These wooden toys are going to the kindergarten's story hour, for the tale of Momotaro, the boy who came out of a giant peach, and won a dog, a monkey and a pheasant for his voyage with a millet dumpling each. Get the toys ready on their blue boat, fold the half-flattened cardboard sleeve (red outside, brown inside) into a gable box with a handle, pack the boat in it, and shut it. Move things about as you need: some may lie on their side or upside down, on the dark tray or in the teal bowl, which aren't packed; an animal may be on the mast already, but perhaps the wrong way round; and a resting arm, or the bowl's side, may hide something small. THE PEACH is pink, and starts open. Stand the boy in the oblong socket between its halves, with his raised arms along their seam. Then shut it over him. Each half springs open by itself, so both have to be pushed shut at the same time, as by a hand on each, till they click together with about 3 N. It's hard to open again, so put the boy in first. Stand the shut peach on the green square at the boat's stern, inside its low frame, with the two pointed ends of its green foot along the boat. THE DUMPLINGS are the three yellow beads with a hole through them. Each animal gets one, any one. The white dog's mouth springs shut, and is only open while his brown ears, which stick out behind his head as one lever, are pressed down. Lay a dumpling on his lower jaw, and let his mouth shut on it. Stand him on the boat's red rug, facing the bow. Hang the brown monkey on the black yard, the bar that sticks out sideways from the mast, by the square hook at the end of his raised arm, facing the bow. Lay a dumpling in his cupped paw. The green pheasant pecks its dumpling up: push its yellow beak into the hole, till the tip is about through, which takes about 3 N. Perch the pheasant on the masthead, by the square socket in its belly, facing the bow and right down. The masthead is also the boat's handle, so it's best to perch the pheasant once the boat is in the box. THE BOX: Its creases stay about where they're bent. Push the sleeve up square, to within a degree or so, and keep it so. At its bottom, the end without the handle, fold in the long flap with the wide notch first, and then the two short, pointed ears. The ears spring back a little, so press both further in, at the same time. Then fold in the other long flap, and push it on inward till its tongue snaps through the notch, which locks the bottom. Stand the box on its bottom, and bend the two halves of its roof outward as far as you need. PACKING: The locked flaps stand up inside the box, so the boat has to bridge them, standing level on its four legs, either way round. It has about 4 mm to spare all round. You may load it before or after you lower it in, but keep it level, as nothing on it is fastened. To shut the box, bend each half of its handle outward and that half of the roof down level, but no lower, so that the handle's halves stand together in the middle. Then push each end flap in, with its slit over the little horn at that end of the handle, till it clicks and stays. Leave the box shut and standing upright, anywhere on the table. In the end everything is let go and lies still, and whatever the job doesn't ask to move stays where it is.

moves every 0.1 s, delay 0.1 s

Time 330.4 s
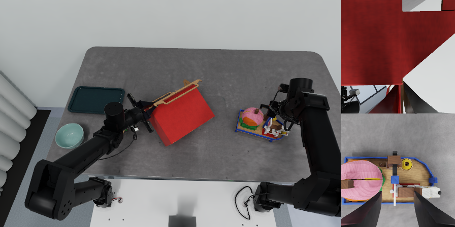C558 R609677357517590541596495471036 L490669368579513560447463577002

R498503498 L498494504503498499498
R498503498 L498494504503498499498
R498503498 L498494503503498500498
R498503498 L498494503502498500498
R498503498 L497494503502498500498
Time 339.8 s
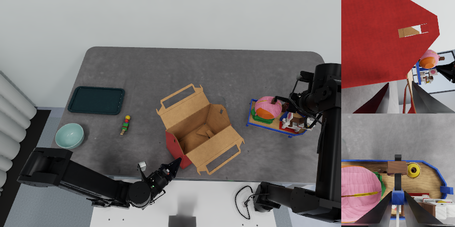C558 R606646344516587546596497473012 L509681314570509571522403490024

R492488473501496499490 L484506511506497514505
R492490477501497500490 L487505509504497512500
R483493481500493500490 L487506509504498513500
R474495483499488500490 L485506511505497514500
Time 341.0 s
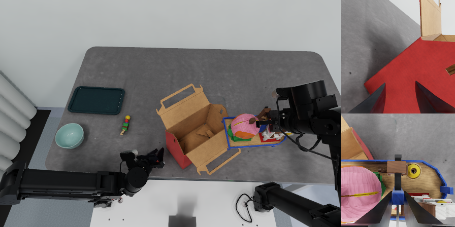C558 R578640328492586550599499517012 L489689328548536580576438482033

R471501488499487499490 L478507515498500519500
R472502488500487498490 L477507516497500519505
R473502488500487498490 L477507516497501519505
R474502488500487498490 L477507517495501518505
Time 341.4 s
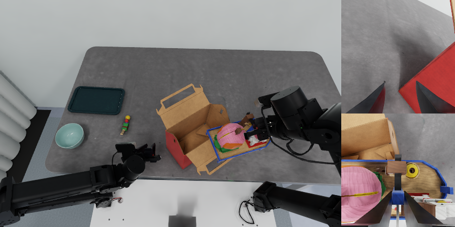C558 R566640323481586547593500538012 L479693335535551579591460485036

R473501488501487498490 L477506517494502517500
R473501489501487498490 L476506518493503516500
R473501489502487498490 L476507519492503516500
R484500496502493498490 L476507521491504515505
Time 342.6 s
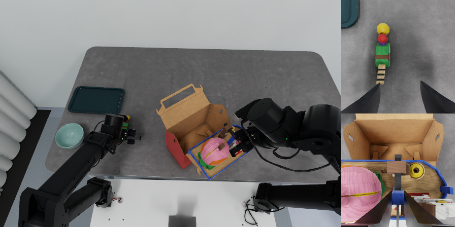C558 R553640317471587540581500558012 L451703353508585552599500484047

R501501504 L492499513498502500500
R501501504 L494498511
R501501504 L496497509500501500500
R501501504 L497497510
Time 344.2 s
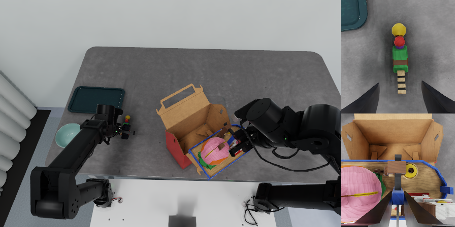C558 R554640317472587541581499558012 L446705357508590543598501480048

R500500502 L501496506503499499500
R501499502 L502495506503499499500
R501499502 L502495506503499499500
L501495506503499499500
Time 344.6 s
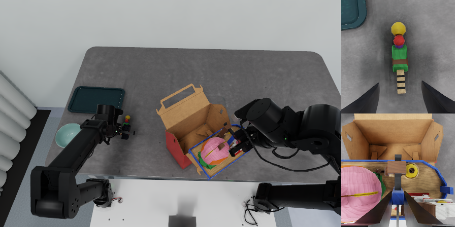C558 R554640317472587541581499558012 L446705357508590543598501479048

L501495506503499499500
L501495506503499499500
L501495506503499499500
L501495506503499499500
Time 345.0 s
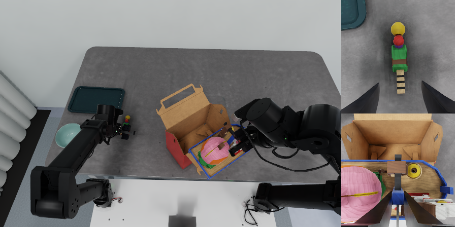C558 R554640318472587542581498558012 L446705358508590543598501479048

L500496505503499499500
L500498504
L500499502
hold
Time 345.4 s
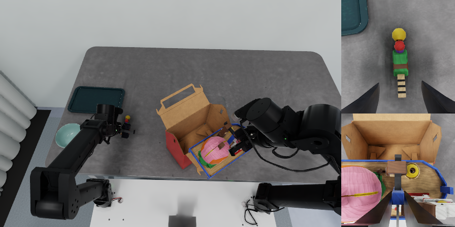C558 R554640318472587542581498558012 L446704359508588546598501480048

hold
hold
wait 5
L503512506500500500494
L505524512500499500494
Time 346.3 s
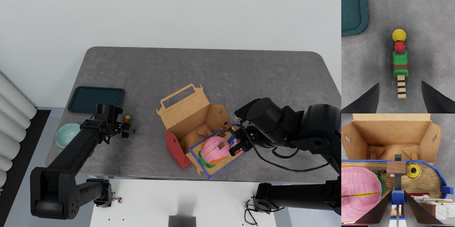C558 R554640318472587542581498558012 L446705360509588546598501480046

R493501510 L505527514500499500495
R487502520 L502521515
R480502525501499502490 L501513512
R478500524501497503490 L501509509
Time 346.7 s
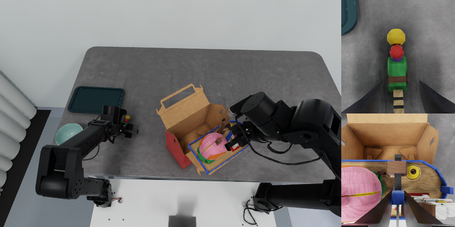C558 R551641324475587542582496557012 L448715364509589545598500480042

R478501523499497502490 L500505504
R478502523498497501490 L499502501
R478502522497498500490 L499501500500500501469
R479502522496498500490 L499501500500500501469
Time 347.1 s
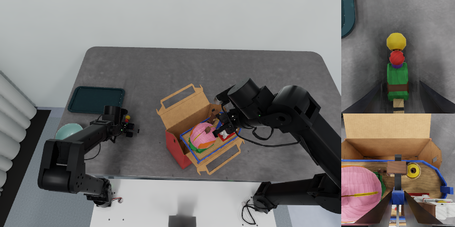C558 R544642334476588541582496558012 L448716365509588546598500480030

R480503521495498500490 L499501500500500501481
R482504519495498499490 L499501500500500501489
R485505514496498500490 L499501500500500501489
R488506510496498500490 L499501500500500501489
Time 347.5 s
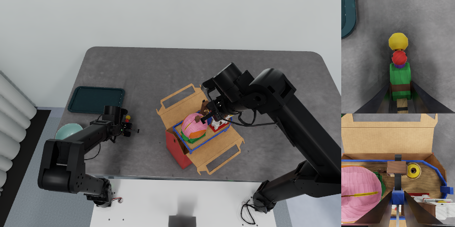C558 R538644343478590537581496558012 L448716365509588546598500481023

R489505508496499500490 L499494499
R489504507496499500490 L499488499
R492504504496499500490 L500486500
R495504500497499501490 L500491501
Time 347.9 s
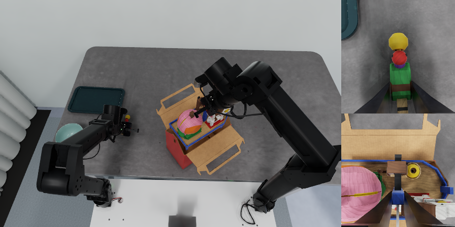C558 R535645347479591535581496558012 L448713365509588546598500481023

R497502497497498501490 L500494499
R498501497497498501490 L500493499
R498501497498499501490 L500491500
R498502496 L499491501
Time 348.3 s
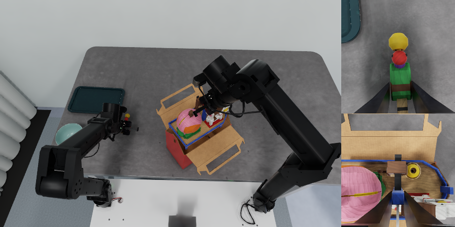C558 R535645347479591535581497558012 L448710365509588546598500480023

R498502496 L499491500
R498501497 L499492500
R498501497 L499495500
R498501497 L499498500
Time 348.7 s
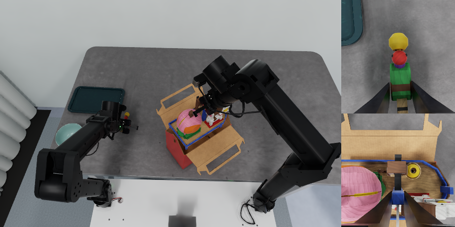C558 R535645347479591535581497558012 L448708365509588546598500480023

R498501497
R498501497 L499498501
R498501497 L499498501
R499501497 L499498501
R499501498 L499498501
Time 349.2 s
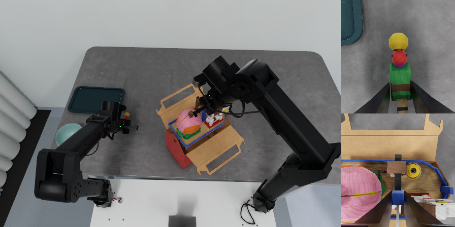C558 R535645347479592534581497558012 L448708365509589545598500480023

L499498501
hold
hold
hold
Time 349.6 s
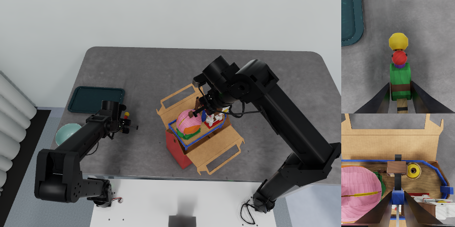C558 R535645347478592534581498559012 L448708365509589546598500481023

hold
hold
hold
R499503499500499501490
R498506498
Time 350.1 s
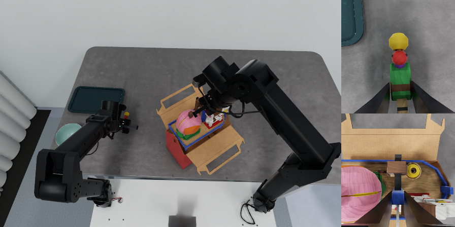C558 R535646346478592533581498559012 L448708365509589546598500481023

R497508499
R497509500
R497512501
R498512502
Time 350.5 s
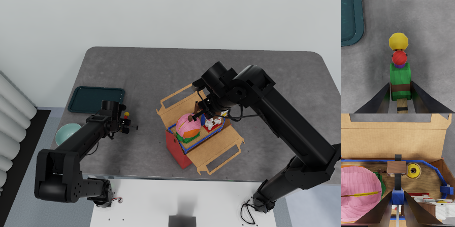C558 R534651345478592532580498559012 L448708365509589546598500481023

R499512503
R500512503
R499517503
R499523503
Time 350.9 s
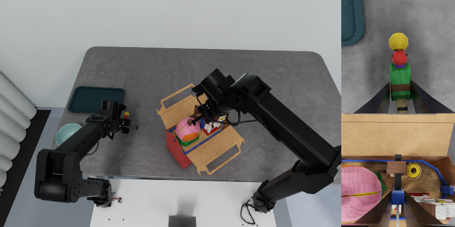C558 R535658345478592532581499559012 L448708365509589546598500481023

R498525503
R498525503
R498524503
R498524503
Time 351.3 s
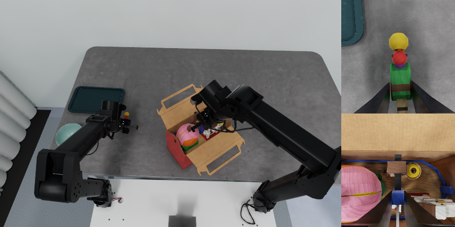C558 R535670345479593531581499559012 L448708365509589546598500481023

R498524503
R497524503
R497522504
R497518504
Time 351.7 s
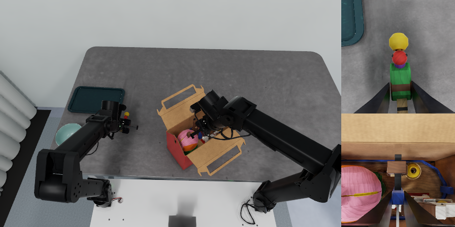C558 R535681345479593531581498559012 L448708365509589546598500481023

R498514504
R498510503
R498507503
R498503503
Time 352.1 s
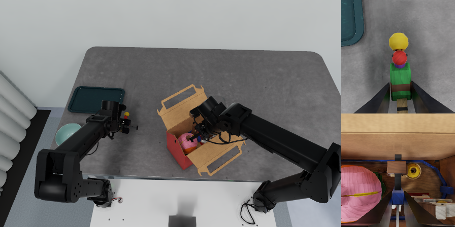C558 R535687345478592532581499559012 L448708365509589546598500481023

R498502503
R498503503
R498503503
R499504502
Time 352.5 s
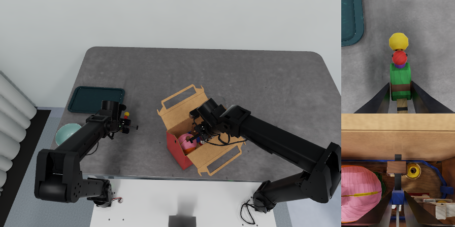C558 R534688345477592533581499559012 L448708365509589546598500481023

R500507501
R501508501
R501507501
R501506501
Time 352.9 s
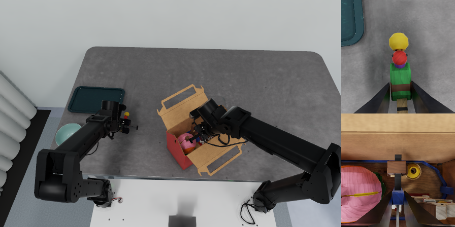C558 R534688346476591534581499559012 L448708365509589546598500481023

R501506501
R501506500
R501506501
R501507501
R501506500
R501506501
R501506501
R501506500
R501506501
R501506501
R501507500
R501503501
R500499502
R497500507499499498490
R494501511499498498490
R492501515500497499490
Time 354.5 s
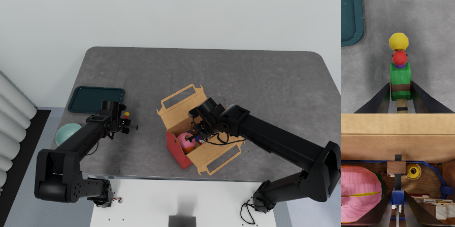C558 R533688348477592533580499560012 L448708365509589546598500481023

R492501515500497499490
R492502514500497500490
R492502513
R494501510500498500490
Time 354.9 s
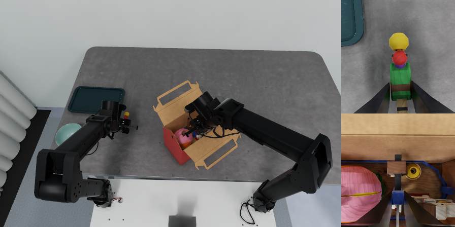C558 R530688353476592532578499562012 L448708365509589546598500481023

R495502509
R495503508500498499490
R495503508
R497503506
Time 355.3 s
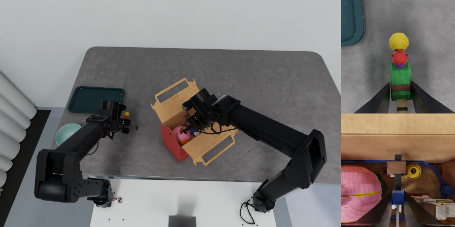C558 R528688355475592532577499563012 L448708365509589546598500481023

R499506503
R501508501
R501508501
R502507500
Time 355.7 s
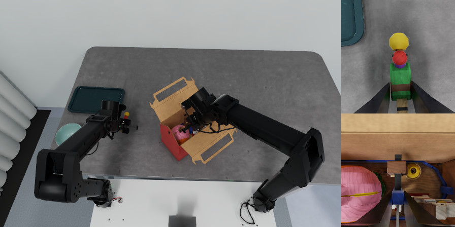C558 R527688356474591532577499564012 L448708365509589546598500481023

R502507500
R502507500
R502507500
R502507500
R502506500
R502506500
R502506500
R502506500
R502506500
R502506500
R502506500
R502506500499500499518 L506487496499502500490
R502506500499500499518 L512474492499505500490
R502506499499500498513 L515467489500506500490
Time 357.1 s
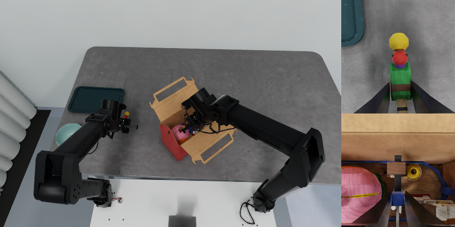C558 R527689357473591533577500563027 L450702364509588546598501478023

R504503498 L509481490499504500490
R504503498 L509482489498504500490
R504503498 L512476488498506500490
R504503497 L515468488499507500490
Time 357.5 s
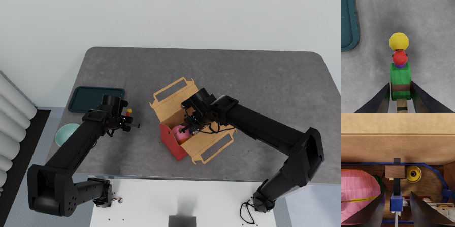C558 R527689357473591533577500563028 L454692361512588545596501473023

R504503497 L510481491498505500490
R504503497 L510482489498505500490
R505503498 L512476487498506500490
R505503498 L515467488499507500490
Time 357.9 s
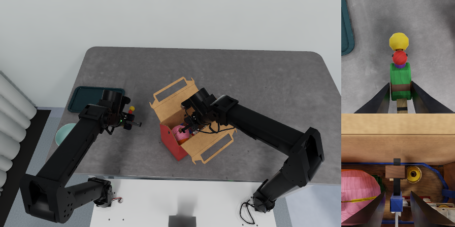C558 R527689357473591533577500563028 L458682358515588544594501466023

R504503497 L509480491499504500490
R504498495 L509483490498504500490
R505493494 L511476488498505500490
R506489492499499498500 L515467488499506500490
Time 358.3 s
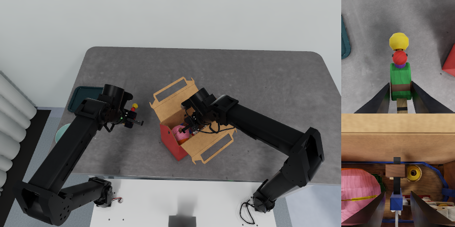C558 R527688356474591532577500564028 L462672355518588543592501460023

R506492494 L509481491498504500490
R509484491 L513477488498505501490
R511473488 L520465485498508501490
R513465486 L529466489499510500490
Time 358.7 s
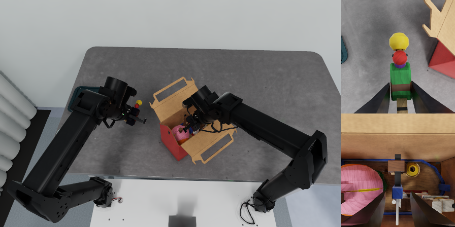C558 R529681354473591532577500564028 L469659351522588541588501452023

R514468485 L531480493498510501490
R514473485498500497500 L531490495497510501490
R519485479500500498500 L531499501498509501490
R525496474502500500500 L533507506499508500490
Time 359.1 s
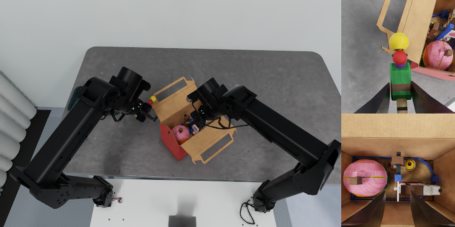C558 R532669349472590533576500565028 L481653350527589536580500440023

R529501473504500501500 L535512509500508500490
R527501475505501502500 L535514512501508500490
R525499477506501502500 L534514513501508499490
R526499476506501502500 L534516513501508499490
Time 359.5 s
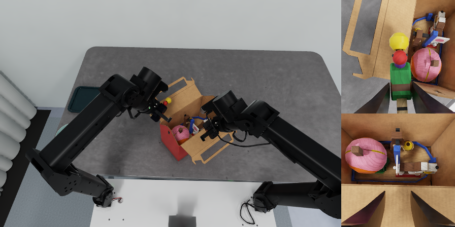C558 R542670339469587538576499565028 L494660354529590532574500432023

R526500476506501502500 L534516512501508499490
R526500476505501503500 L535515512501509499490
R526501476505501503500 L536516512500509499490
R526506477506501503493 L536516512500509499490
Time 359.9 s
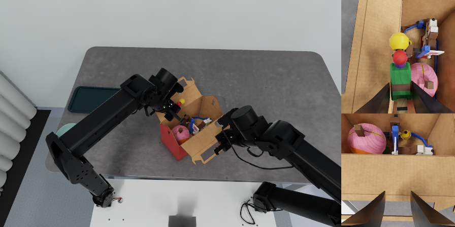C558 R550669329463581545576499564028 L506666358532590529567500426023

R526511478506502503493 L535516511500509499490
R525513479507502504495 L535516511501509499490
R516508488505501503500 L523510507501506499490
R512516495506502504491 L511504502500503499490
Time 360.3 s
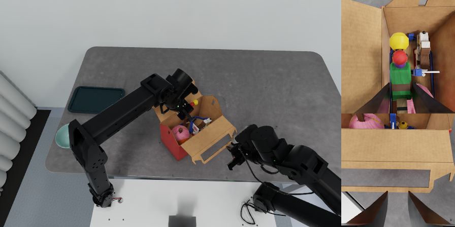C558 R558673321459575552577499564022 L518673362535590526560500420023

R511526497508502505491 L503499500
R511526496509501506495 L502500499
R507520500509501505487 L502502499
R504515501507501504487 L502502499
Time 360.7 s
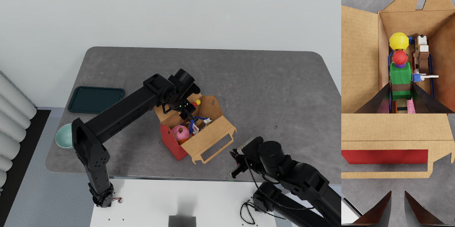C558 R561683320455566560579498562004 L518672362536590527559500420023

R503513502506501503500 L502501499
R503510502505501502500 L502501499
R502509501504500501500 L502502499
R502507500503500501500 L502502499
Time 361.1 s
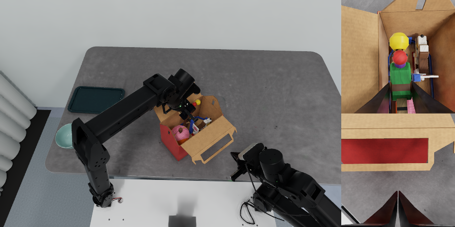C558 R562688321452561563579498561000 L518672362536590527559500420023

R503507500503500501500 L502501499
R503507501503501501500 L502502499
R502508500503500501500 L502502499
R502505500 L502501499
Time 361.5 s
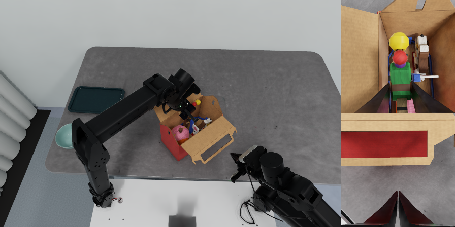C558 R562691321452558566579497561000 L518672362536590527559500420023

R501502500 L502502499
L502502499
L502502499
L502502499
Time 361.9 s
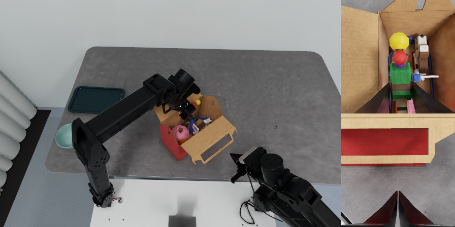C558 R562691321451557566579497561000 L518672362536590527559500420023

L502501499
L502501500
L501501500
R502501500
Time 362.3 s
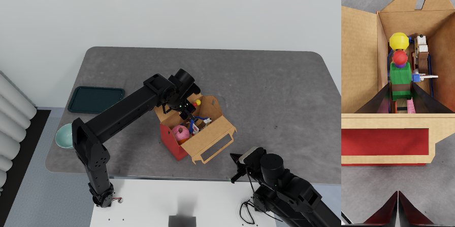C558 R562691321451557566579497561000 L518672362536590526559500419023

R501501500
hold
hold
hold
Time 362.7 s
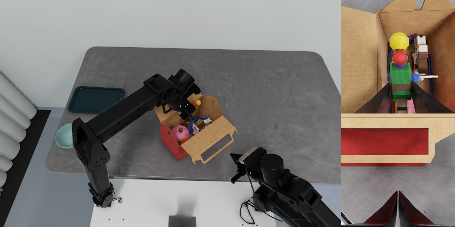C558 R562691321451557566579496561000 L518672362536590526559500419023

hold
L505505493
L509509487
L510512485
L508511489
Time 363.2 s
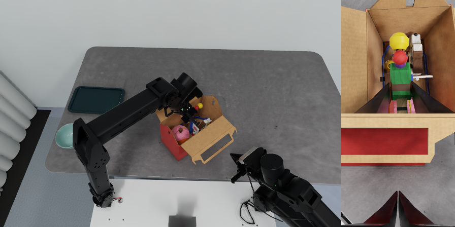C558 R562691321451557566579496561000 L521675358536590524557499418023

L503510496
L501510499
L499509501
L499509501
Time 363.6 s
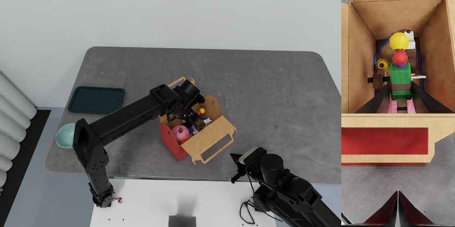C558 R562691321451557566579496561000 L522679356536590525558499418023

L499508501
L499508501
L499507500
L499507500
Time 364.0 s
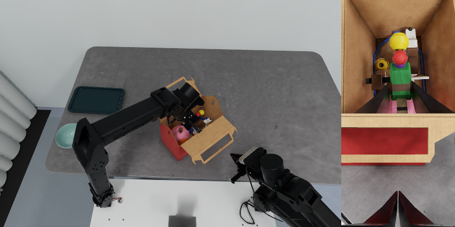C558 R562691321451557566579496561000 L522683357536590525558500418023

L499505500
L499505500
L499506500
L499505500
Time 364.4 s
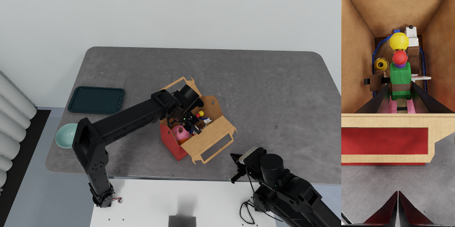C558 R562691321451557566579496561000 L522684357537589526558500418023

L499504499
L499504498
L499504498
L499504498
L499504497
L499504498
L499504498
L499504498
L499504498
L499504498
L499504498
L499504498
L498503498
L498504498
L499504498
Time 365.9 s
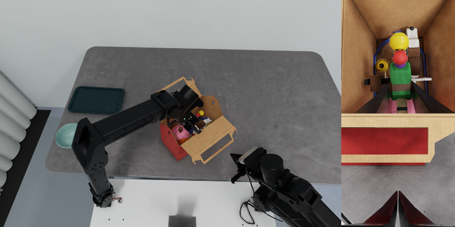C558 R562691321451557566579496561000 L522684357537589527558500419023

L499503498499500501514
L498503498499499502514
L498503498499500501510
L498501499
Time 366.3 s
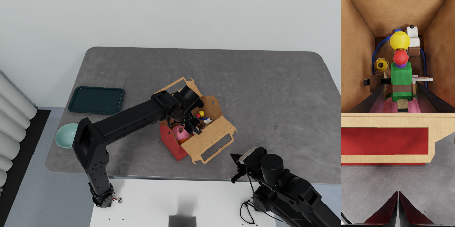C558 R562691321451557566579496561000 L522685357536590526558500419035

hold
hold
L500498501
L496492500
L492486498500499500500
